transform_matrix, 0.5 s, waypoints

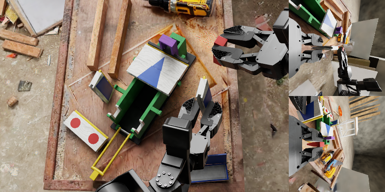R 469 -218 163, 70 57 -42, 63 -77 0, 22. L 352 -135 127, 70 -54 -46, -55 -83 14, 15. Camera 141 -52 849, 36 5 -93, -29 -94 -17
right matrix: 0.326 0.634 0.701 0.469 0.271 -0.773 0.573 -0.218 0.906 0.003 -0.424 0.163; gripper: 0.022
left matrix: 0.456 -0.548 0.701 0.352 -0.156 -0.825 -0.543 -0.135 0.876 0.138 -0.462 0.127; gripper: 0.015

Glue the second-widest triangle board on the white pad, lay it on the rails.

right matrix: 0.327 0.634 0.701 0.469 0.271 -0.774 0.573 -0.218 0.905 0.003 -0.425 0.163; gripper: 0.006
left matrix: 0.822 -0.244 0.515 0.321 0.157 -0.772 -0.617 -0.118 0.548 0.587 -0.596 0.152; gripper: 0.008
